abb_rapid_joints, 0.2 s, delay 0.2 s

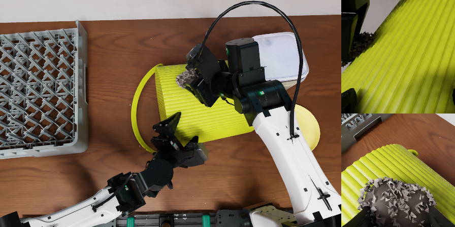R joints 16 85 76 -40 -27 -23, 365 -79 266, 45 59 -67, 76 -65 -6, 44. L joints -64 77 31 30 -29 37, 248 -62 214, 81 -54 -24, -53 -50 -69, 90. Camera 66 -15 885, 32 -1 -95, -3 -100 0
T_ROB_R: MoveAbsJ [15.6,84.9,76.4,-40.5,-27.5,-22.9], vmax, fine, tool0;
T_ROB_R: g_MoveTo 43.6;
T_ROB_L: MoveAbsJ [-63.9,77.4,31.2,29.8,-28.6,36.7], vmax, fine, tool0;
T_ROB_L: g_MoveTo 90.2;

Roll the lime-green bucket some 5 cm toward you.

T_ROB_R: MoveAbsJ [5.8,83.9,74.3,-44.0,-30.7,-28.3], vmax, fine, tool0;
T_ROB_R: g_MoveTo 36.9;
T_ROB_L: MoveAbsJ [-63.5,77.0,30.3,29.4,-28.2,36.3], vmax, fine, tool0;
T_ROB_L: g_MoveTo 90.6;
